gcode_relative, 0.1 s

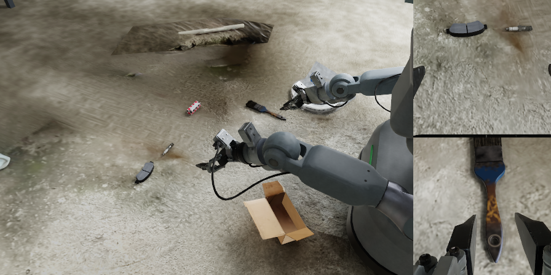R 393 -329 74, 69 -14 -71, -19 -98 0, 35. L 544 215 228, 81 -11 -58, -13 -99 0, 101. Camera 261 808 993, 29 -63 -72, -91 -42 0

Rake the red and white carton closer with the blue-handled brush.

T1 G91 G1 X0.9 Y0.7 Z-12.2 A0.0 B0.0 C-0.2 S33.9
